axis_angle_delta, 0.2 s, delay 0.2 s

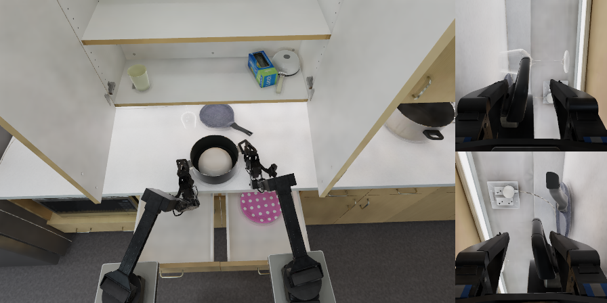R 636 -183 102, 100 9 3, 3 1 -100, 49. L 543 138 99, 96 28 1, -1 0 100, 50. Camera -86 -48 1179, 54 -3 -84, -7 -100 -1

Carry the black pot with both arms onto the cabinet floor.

right position: 0.3 0.0 -0.9; rotation: -0.25 0.92 0.30 0.8; gripper: 5.0
left position: 0.7 0.4 -0.5; rotation: 0.80 0.24 0.55 0.2; gripper: 5.0
